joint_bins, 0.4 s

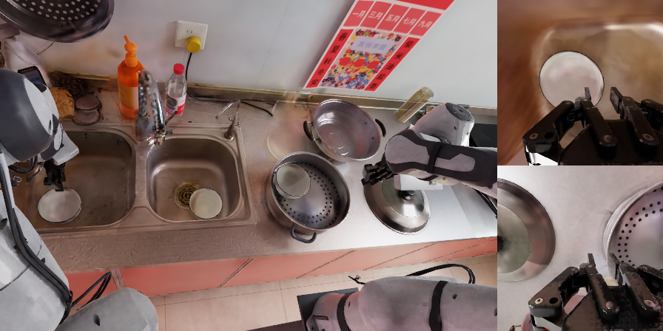R joints -6 -17 -17 -156 -9 141 -18, 360 -452 320, 0 0 -100, -1 100 0, 26. L joints 29 37 -12 -123 19 147 90, 476 447 97, -19 -1 -98, 98 -1 -19, 34. Camera 2 203 1051, 47 -31 -83, -15 -95 27

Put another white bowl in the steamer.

128 128 128 128 128 128 128 75 124 144 133 135 132 138 125 88
